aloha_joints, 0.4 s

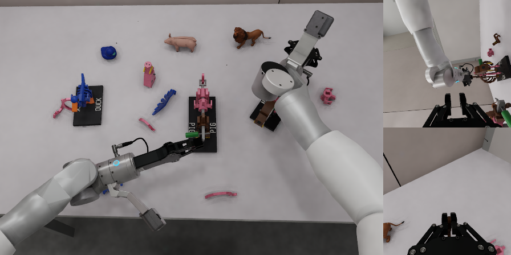R joints 62 15 -66 -47 81 3 -61, 699 -314 129, 74 -54 -39, -59 -81 -1, 5. L joints -35 51 65 -90 52 -27 31, 424 -19 165, 28 -95 11, 16 -7 -98, 15. Camera 156 -5 848, 41 0 -91, -3 -100 -1
[-0.615, 0.886, 1.137, -1.571, 0.909, -0.474, 0.535, 0.21, 1.074, 0.253, -1.145, -0.813, 1.422, 0.052, -1.060, 0.08]

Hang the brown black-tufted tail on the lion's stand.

[-0.615, 0.886, 1.137, -1.571, 0.909, -0.474, 0.536, 0.21, 1.011, 0.275, -1.103, -0.931, 1.376, 0.059, -1.132, 0.00]
